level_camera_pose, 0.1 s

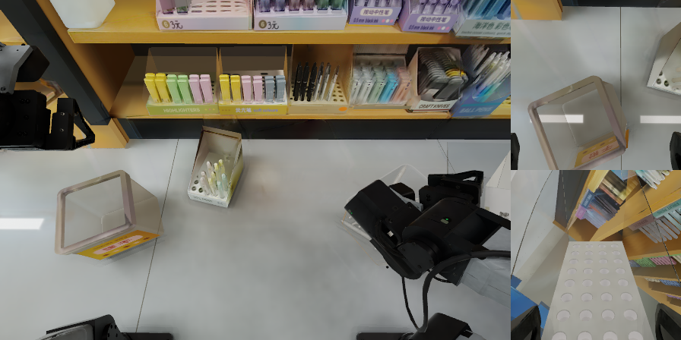R 355 363 191, 84 8 54, -28 -78 56, 76. L -299 281 249, 0 88 47, 100 -1 2, 98. Camera 581, 0 83 56, 100 0 0
R589591298584508554472422556076 L425570312500588547600499502098

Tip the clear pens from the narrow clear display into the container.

R585594300580512559486408537034
